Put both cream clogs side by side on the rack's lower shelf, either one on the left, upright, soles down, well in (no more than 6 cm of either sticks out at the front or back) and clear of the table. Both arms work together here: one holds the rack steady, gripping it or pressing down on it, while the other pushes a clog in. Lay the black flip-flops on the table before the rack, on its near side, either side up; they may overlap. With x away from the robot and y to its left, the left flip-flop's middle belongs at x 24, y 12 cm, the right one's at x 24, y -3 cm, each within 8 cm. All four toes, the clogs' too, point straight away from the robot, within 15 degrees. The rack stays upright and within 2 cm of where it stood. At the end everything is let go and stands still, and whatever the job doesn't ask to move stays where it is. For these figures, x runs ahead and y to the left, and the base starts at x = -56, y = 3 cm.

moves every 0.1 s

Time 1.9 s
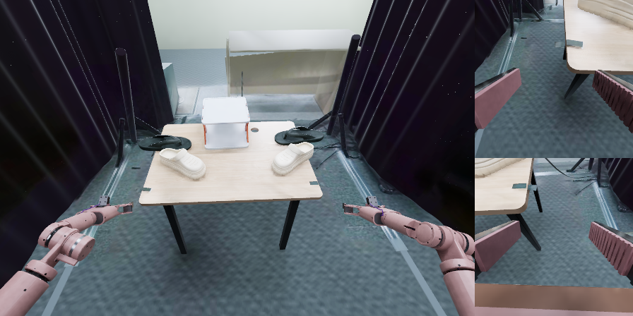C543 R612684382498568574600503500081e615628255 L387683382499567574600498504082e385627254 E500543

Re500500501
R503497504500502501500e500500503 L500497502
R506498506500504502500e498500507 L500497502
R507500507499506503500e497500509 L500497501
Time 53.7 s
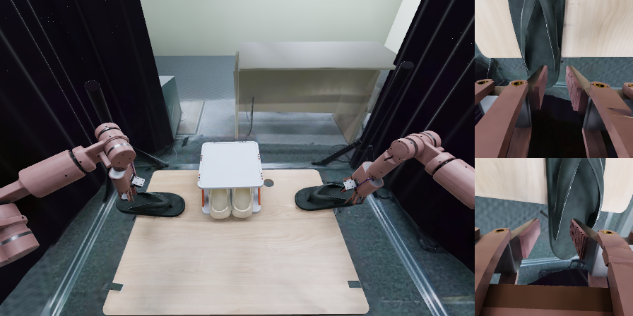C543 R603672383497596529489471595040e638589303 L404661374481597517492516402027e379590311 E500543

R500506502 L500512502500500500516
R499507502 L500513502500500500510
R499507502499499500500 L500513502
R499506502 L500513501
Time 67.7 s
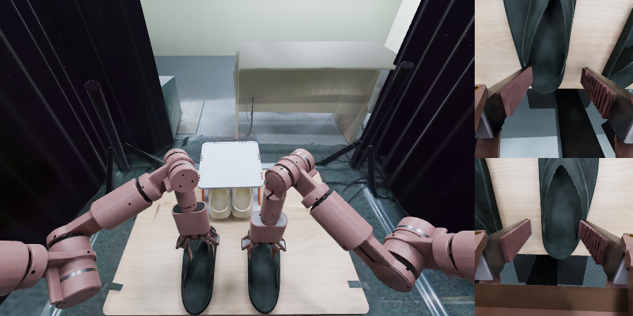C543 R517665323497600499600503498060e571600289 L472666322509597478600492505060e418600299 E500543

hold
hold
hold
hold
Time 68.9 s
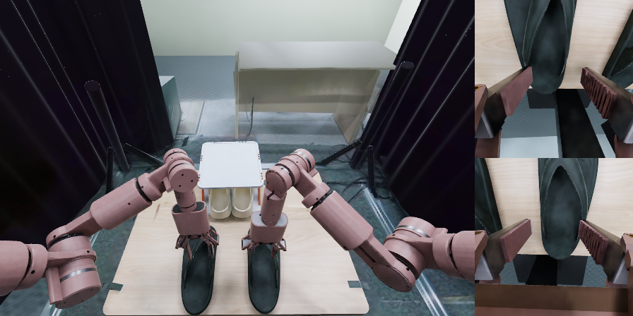C543 R517665323497600499600503498060e571600289 L472666322509597478600492505060e418600300 E500543

done
